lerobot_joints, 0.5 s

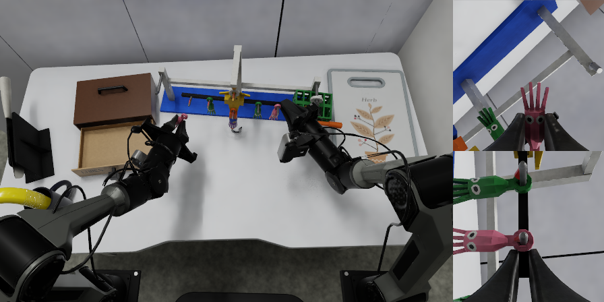R joints 15 111 -36 -16 -69 -81, 418 -120 157, 83 55 -7, 14 -8 99, 8. L joints -32 91 -37 -46 -30 -106, 377 147 154, 90 -12 -42, 37 71 60, 15. Camera 3 -5 844, 40 4 -92, 0 -100 -4
{"right_j1.pos": 15.0, "right_j2.pos": 111.0, "right_j3.pos": -35.8, "right_j4.pos": -16.2, "right_j5.pos": -68.9, "right_j6.pos": -80.7, "right_grip.pos": 8, "left_j1.pos": -32.3, "left_j2.pos": 91.5, "left_j3.pos": -36.9, "left_j4.pos": -45.6, "left_j5.pos": -30.5, "left_j6.pos": -105.7, "left_grip.pos": 15}

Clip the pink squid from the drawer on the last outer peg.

{"right_j1.pos": 15.0, "right_j2.pos": 111.0, "right_j3.pos": -35.8, "right_j4.pos": -16.2, "right_j5.pos": -68.9, "right_j6.pos": -80.7, "right_grip.pos": 0, "left_j1.pos": -35.4, "left_j2.pos": 97.8, "left_j3.pos": -39.3, "left_j4.pos": -49.4, "left_j5.pos": -39.4, "left_j6.pos": -111.6, "left_grip.pos": 0}
